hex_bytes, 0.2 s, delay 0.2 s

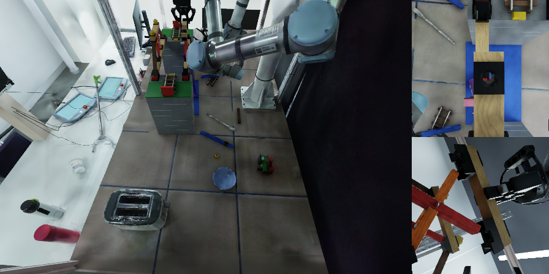R -61 567 1223, -77 -62 -14, 54 -76 36, 48. L -120 482 1118, -2 100 -2, -100 -2 -3, 31. Camera 1019, 1 82 57, 100 -1 0

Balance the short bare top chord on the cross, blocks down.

8008008008008008007427FD7FD81D800800800FFE
